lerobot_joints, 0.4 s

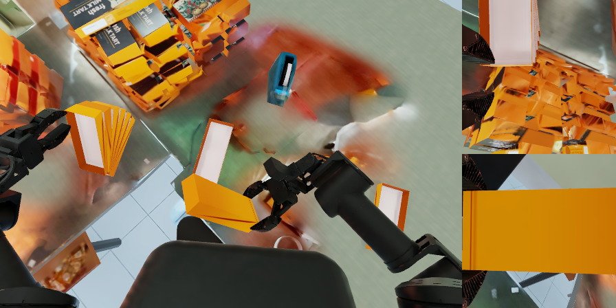R joints 2 -38 33 -109 -2 27 80, 159 -48 170, -47 73 -50, 85 23 -47, 90. L joints 13 24 43 -103 135 48 57, 414 447 315, 77 -23 -60, 57 -18 80, 37. Camera 150 1 973, 24 -1 -97, -2 -100 0
{"right_j1.pos": 2.1, "right_j2.pos": -37.7, "right_j3.pos": 32.9, "right_j4.pos": -109.0, "right_j5.pos": -2.3, "right_j6.pos": 27.2, "right_j7.pos": 80.4, "right_grip.pos": 86, "left_j1.pos": 12.9, "left_j2.pos": 23.6, "left_j3.pos": 43.4, "left_j4.pos": -103.3, "left_j5.pos": 135.0, "left_j6.pos": 47.9, "left_j7.pos": 56.9, "left_grip.pos": 36}

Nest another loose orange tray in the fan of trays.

{"right_j1.pos": 6.9, "right_j2.pos": -32.5, "right_j3.pos": 30.3, "right_j4.pos": -101.0, "right_j5.pos": -10.8, "right_j6.pos": 17.5, "right_j7.pos": 82.4, "right_grip.pos": 70, "left_j1.pos": 12.9, "left_j2.pos": 23.6, "left_j3.pos": 43.4, "left_j4.pos": -103.3, "left_j5.pos": 135.0, "left_j6.pos": 47.9, "left_j7.pos": 56.9, "left_grip.pos": 36}
